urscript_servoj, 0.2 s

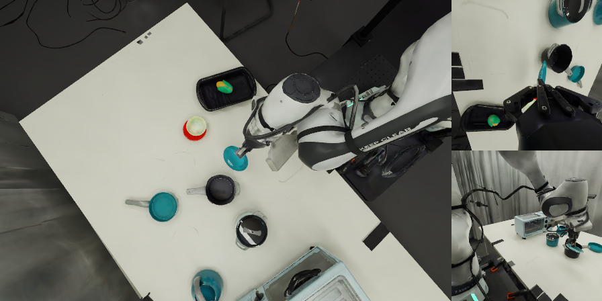R joints -16 -1 -6 -143 22 159 44, 503 -193 177, 32 2 -95, 94 9 32, 1. Camera 608 -155 869, -9 -11 -99, -78 62 0
servoj([-0.2823, -0.0235, -0.0968, -2.4986, 0.3835, 2.7690, 0.7594])
rq_move(251)

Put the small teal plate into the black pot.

servoj([-0.2186, 0.1095, -0.0491, -2.3380, 0.3387, 2.7897, 0.9753])
rq_move(254)
